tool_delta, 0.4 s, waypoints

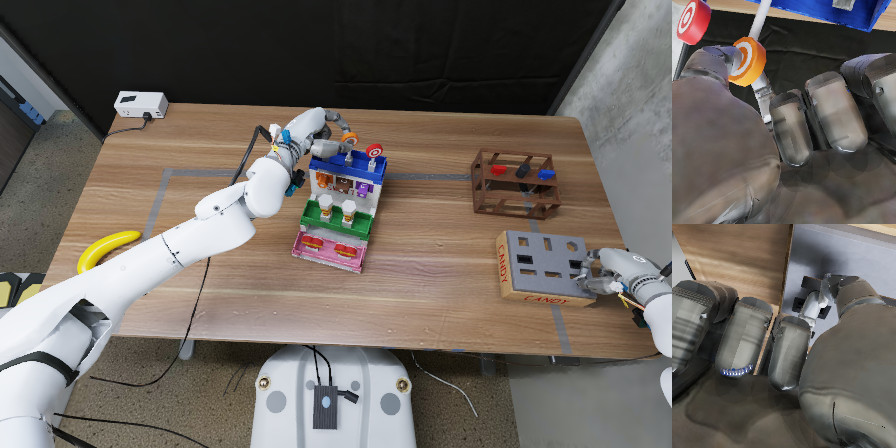R 555 768 270, 1 100 1, -58 1 -81, 5, tips -55 -157 225, -55 -168 225, -28 -145 132, -7 -147 129, 13 -153 122. L 35 601 523, 68 71 18, -25 -1 97, 9, tips -62 158 214, -63 176 216, -33 152 123, -12 153 120, 8 159 113. Camera 848, 0 89 46, 100 0 0

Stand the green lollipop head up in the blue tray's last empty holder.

R500500500500500500495m500500500 L502499503500500500491t500500500
